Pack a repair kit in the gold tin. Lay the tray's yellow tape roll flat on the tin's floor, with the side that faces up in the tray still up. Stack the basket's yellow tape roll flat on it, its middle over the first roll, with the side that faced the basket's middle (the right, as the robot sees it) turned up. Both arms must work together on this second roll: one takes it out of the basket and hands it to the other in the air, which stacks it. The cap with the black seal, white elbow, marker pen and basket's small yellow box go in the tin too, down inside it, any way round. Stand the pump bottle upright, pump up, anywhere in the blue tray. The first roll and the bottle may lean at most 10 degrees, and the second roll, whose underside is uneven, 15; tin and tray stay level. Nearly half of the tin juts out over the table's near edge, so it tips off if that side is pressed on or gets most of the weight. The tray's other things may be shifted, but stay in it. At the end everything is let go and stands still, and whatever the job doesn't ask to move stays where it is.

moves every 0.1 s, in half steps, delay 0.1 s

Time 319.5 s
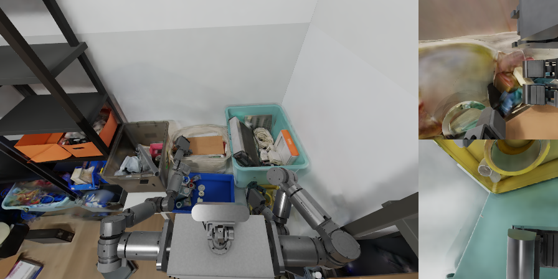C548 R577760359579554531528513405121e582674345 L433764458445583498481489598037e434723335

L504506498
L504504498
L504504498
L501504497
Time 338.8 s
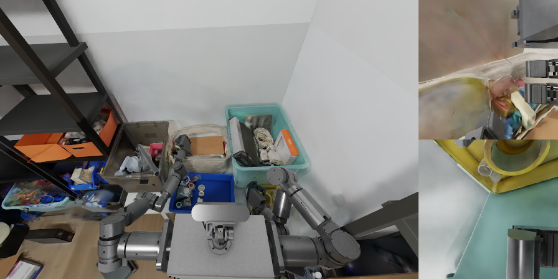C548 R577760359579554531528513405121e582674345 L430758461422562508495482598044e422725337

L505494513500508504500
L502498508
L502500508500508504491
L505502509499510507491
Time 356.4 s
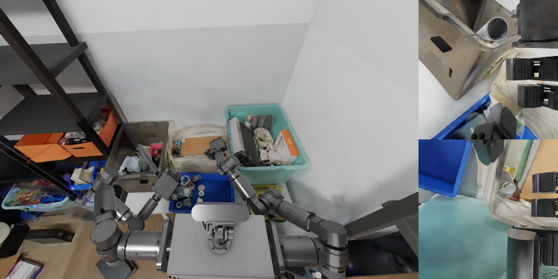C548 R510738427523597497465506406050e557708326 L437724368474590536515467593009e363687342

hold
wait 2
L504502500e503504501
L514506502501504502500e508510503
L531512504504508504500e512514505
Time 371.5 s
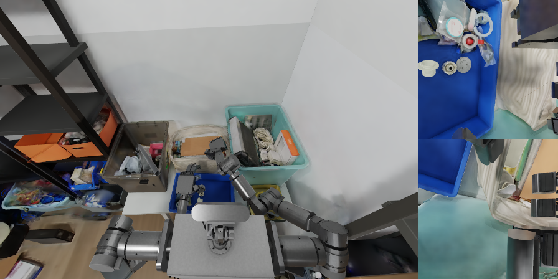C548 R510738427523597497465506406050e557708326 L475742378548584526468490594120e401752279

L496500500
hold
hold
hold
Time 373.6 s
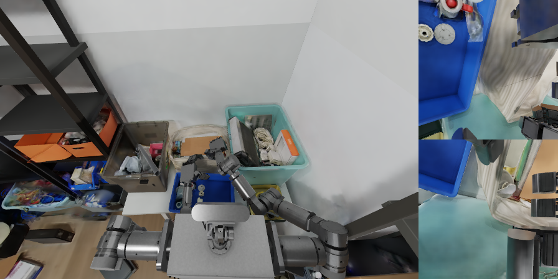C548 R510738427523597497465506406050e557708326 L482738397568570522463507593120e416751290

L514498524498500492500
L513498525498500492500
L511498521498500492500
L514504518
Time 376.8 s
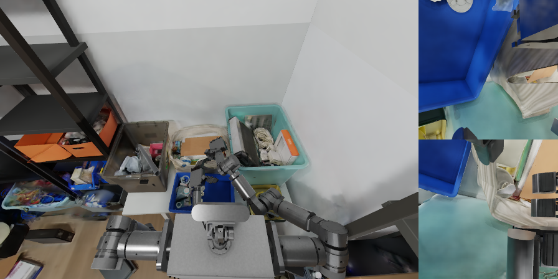C548 R510738427523597497465506406051e557708326 L495751395578560520465515592125e421749293

L504504489
L502504490
L502504495
L503504496
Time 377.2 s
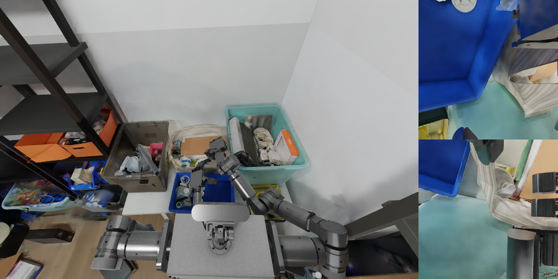C548 R510738427523597497465506406051e557708326 L496752394578560520465515592125e422749292

L504504496
L504504494
L502504495
L503504496
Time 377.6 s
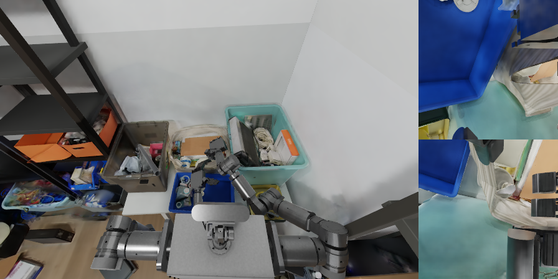C548 R510738427523597497465506406051e557708326 L496752393578560520464515592125e422749292

L503504496
L503504496
L503504496
L503504496
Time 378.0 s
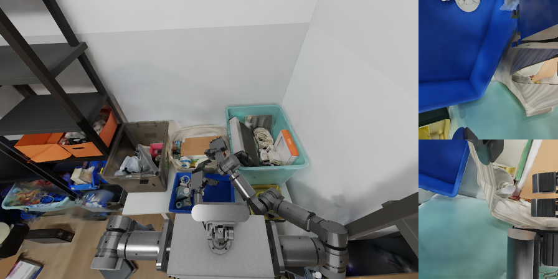C548 R510738427523597497465506406051e557708326 L497753392577560521464515592125e422749291

L503504496
L503504496
L504504496
L504506496
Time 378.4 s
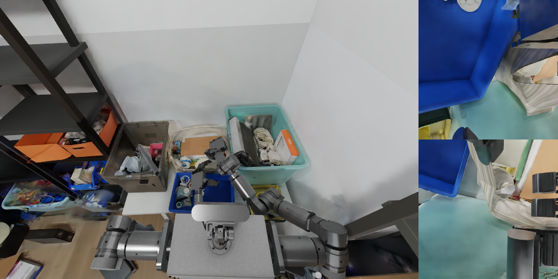C548 R510738427523597497465506406051e557708326 L497753392577560521464515592125e422749291

L504506498
L504504498
L503502496
hold
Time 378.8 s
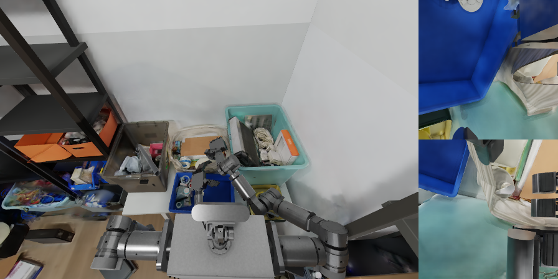C548 R510738427523597497465506406051e557708326 L497754391577560521464515592125e422749291

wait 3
L501502497
L500502496
L500504496
L502504495
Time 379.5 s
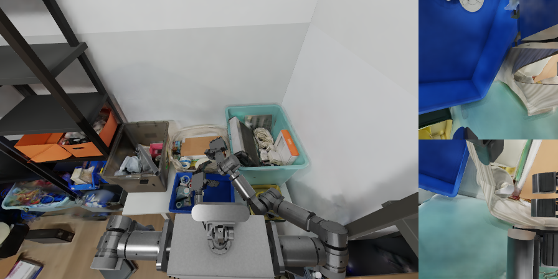C548 R510738427523597497465506406051e557708326 L497754391577560521464515592125e422749291

L502504495
L500504496
L500502496
L501502493
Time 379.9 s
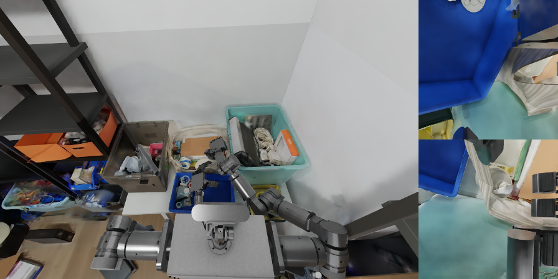C548 R510738427523597497465506406051e557708326 L497754390577560521464515592125e422749290

L501504493
L500504496
L500502496
L500502496
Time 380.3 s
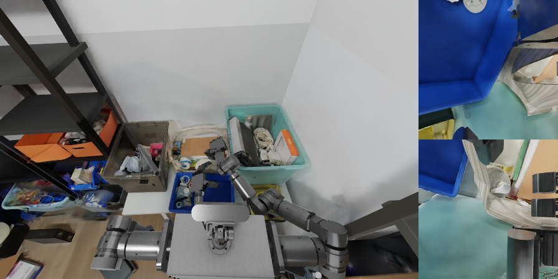C548 R510738427523597497465506406051e557708326 L497754389577560521464515592125e422750290

hold
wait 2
R505506506504502498493
R513512512504504496493
R515512512504504496500
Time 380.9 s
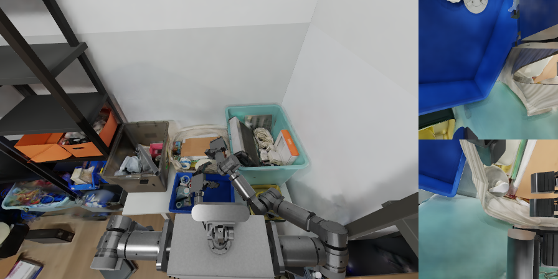C548 R511739428523597498464507407043e557708326 L497755389577560521464515592125e422750289

R514508511504504496500
R512508510504504496494
R512508510503502496494
R512508510503502496500e511494512
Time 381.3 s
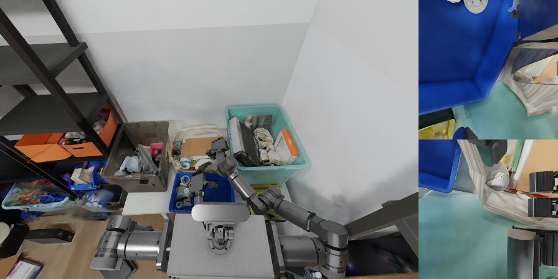C548 R514741430526597500462510408037e558707327 L497755389577560521464515592125e422750289

R508508507504502498500e510492511
R511506508503502496500
R508506507503502496500
R507504505
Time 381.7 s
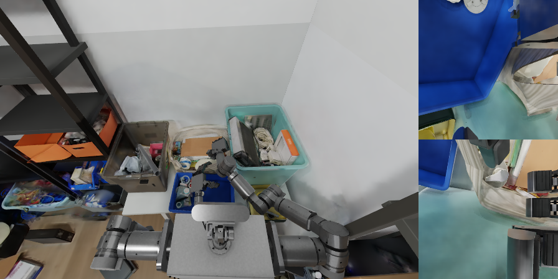C548 R516743432528596501461513409035e559706328 L497755389577560521464515592125e422750289

R506504504502502499500
R504504503
R504502503
R504504503
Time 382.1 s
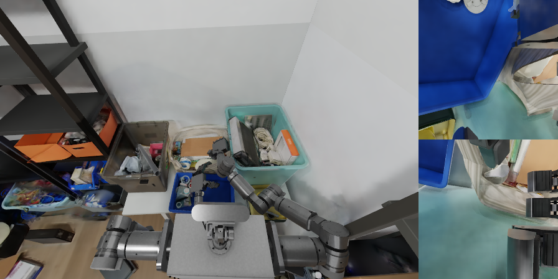C548 R517744432529596502460514410035e559705329 L497755389577560521464515592125e422750289

R504506503
R503506501
R503504501
R504502503502500499500e505490506
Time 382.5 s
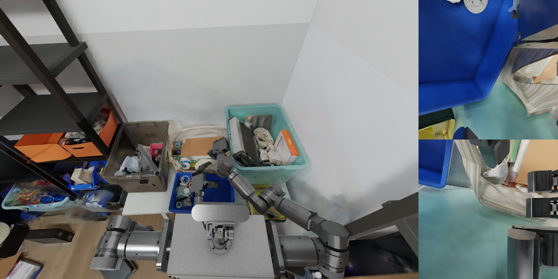C548 R517745433528596502460514410035e559705329 L497755389577560521464515592125e422750289

R502504504e504490507
R504504503
R503504501
R503504501
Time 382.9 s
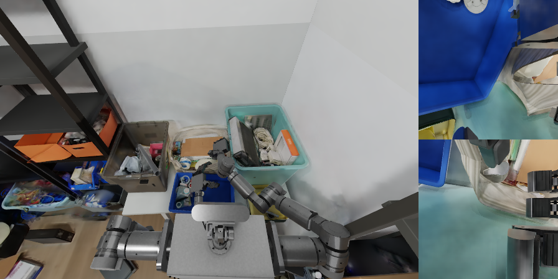C548 R518746433529596503460515410035e560704330 L497755389577560521464515592125e422750289

R503504501
R501504502
R501504502e497488504
R504504503
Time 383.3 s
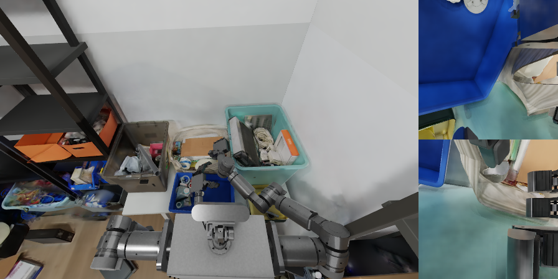C548 R518746433529596503460515410035e560704330 L497755389577560521464515592125e422750289

R504502503
hold
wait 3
R500502500500500500494
R500504500498500501494
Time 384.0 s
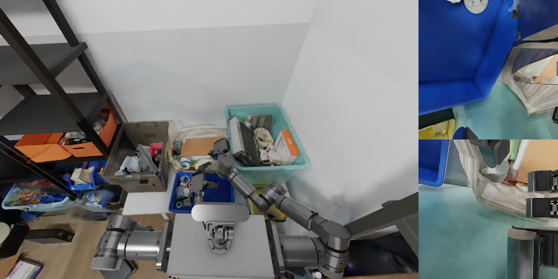C548 R518747434529596503460515410034e560704330 L497755389577560521464515592125e422750289

R498504501499500503500
R498504501
R500504500499500503500
R500504500
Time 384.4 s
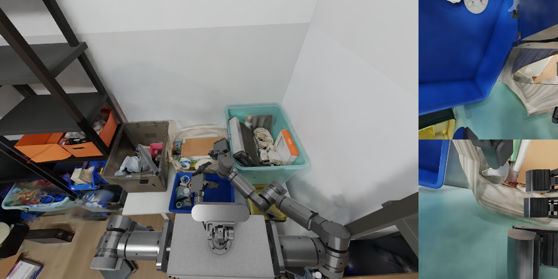C548 R518748434528596503460514410028e560703330 L497755389577560521464515592125e422750289

R500506500497500504500
R498506501
R498506501499500503500
R502504499499500503500
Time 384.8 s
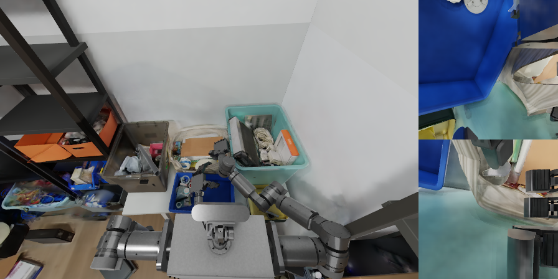C548 R518749434526597501459512409028e561704331 L497755389577560521464515592125e422750289

R499504498
R498506501497500504500
R500504500
R500504500499500503500
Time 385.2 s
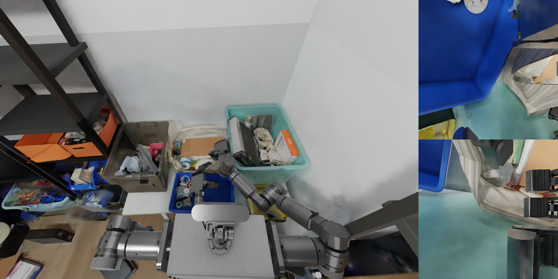C548 R518750434524597500459510409028e561705331 L497755389577560521464515592125e422750289

R498506501
R500506500499500503500
R500504500
R498504501499500503500
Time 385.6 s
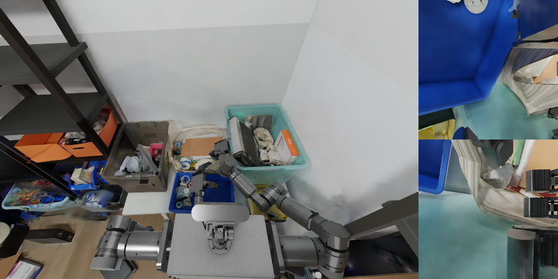C548 R518751434522598500459509409028e562705331 L497755389577560521464515592125e422750289

R500506500499500503500
R500504500
R500504500497500504500
R498504501
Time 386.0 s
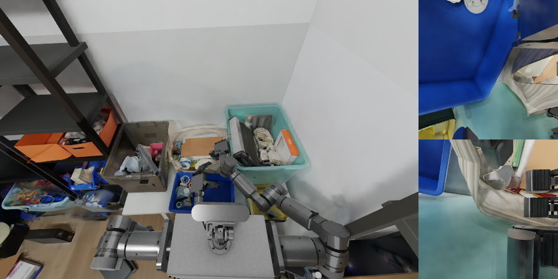C548 R517751434520598499459508409028e562705331 L497755389577560521464515592125e422750289

R498506501
R500504500499500503500
R500504500
R499506498
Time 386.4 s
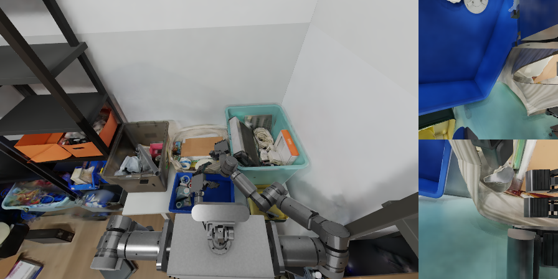C548 R517752434518598498459506409028e562706331 L497755389577560521464515592125e422750289

R500506500
R500504500e503492505
R500504500
R500504500
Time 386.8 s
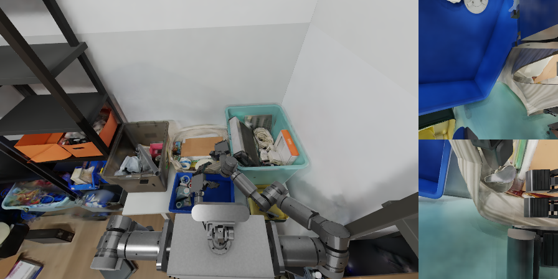C548 R517754434518598498459505409028e563705331 L497755389577560521464515592125e421750289

R500506500
hold
R500504500
R500504500
